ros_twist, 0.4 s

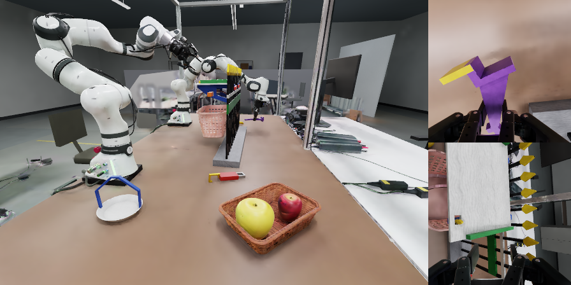R 284 -115 513, 77 8 -63, 63 -5 77, 52. L 661 476 89, -18 5 -98, -17 -99 -1, 26. Camera 556 -1301 454, -14 94 -32, 99 14 0

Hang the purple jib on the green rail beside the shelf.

right_twist: {linear: {x: 0.000, y: 0.000, z: 0.000}, angular: {x: 0.00, y: 0.00, z: 0.00}}
right_gripper: {position: 0.052}
left_twist: {linear: {x: 0.000, y: -0.001, z: 0.000}, angular: {x: 0.00, y: 0.00, z: 0.00}}
left_gripper: {position: 0.000}
